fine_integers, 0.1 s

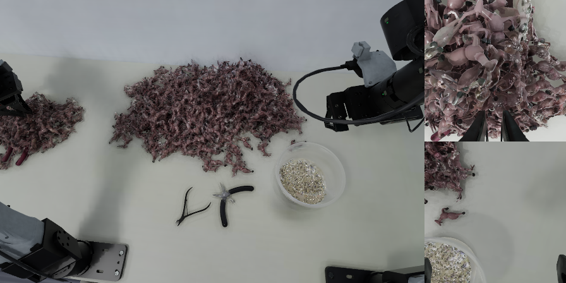R 308 -239 138, 20 4 -98, 23 -97 1, 98. L 318 528 71, 1 0 -100, 57 -82 1, 14. Camera 60 -1 548, 40 8 -91, 9 -99 -5
30848,-23868,13794,-30863,-3609,-3144,9755,31751,52754,7058,29915,9434,192,1363

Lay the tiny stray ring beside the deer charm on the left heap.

30857,-23867,13791,-30865,-3612,-3144,9787,31186,52809,11058,29996,9280,-46,2806
